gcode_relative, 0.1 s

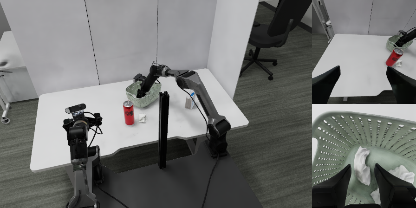R 469 -6 40, 13 47 -87, 80 -58 -18, 49. L 118 300 261, 87 -4 -50, -1 -100 6, 98. Camera -672 180 1013, 72 -18 -67, -25 -97 0

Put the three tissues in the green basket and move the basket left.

T1 G91 G1 X-1.2 Y-7.6 Z14.4 A-0.5 B0.2 C-3.8 S49.7
T2 G91 G1 X17.5 Y-5.5 Z14.7 A-2.7 B3.7 C0.6 S90.0
